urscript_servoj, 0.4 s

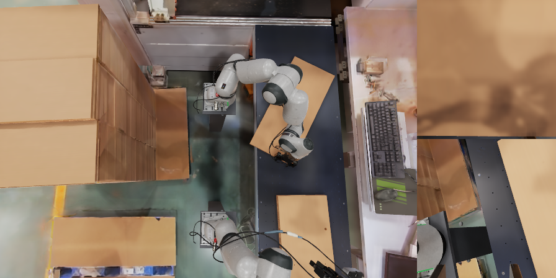R joints 19 8 -39 -104 15 76 -93, 426 -530 343, -44 37 -82, 81 -24 -54, 57. L joints -25 37 -21 -119 -8 159 -97, 386 -15 4, -12 -25 -96, 89 -46 1, 81. Camera -114 -91 1513, 0 15 -99, 100 2 0
servoj([0.3231, 0.1326, -0.6812, -1.8161, 0.2616, 1.3346, -1.6233]) # right
rq_move(92) # right
servoj([-0.4433, 0.6508, -0.3612, -2.0816, -0.1466, 2.7784, -1.6991]) # left
rq_move(23) # left

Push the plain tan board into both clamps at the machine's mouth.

servoj([-0.3717, 0.6389, -0.3409, -2.1107, -0.1568, 2.7719, -1.6310]) # left
rq_move(25) # left
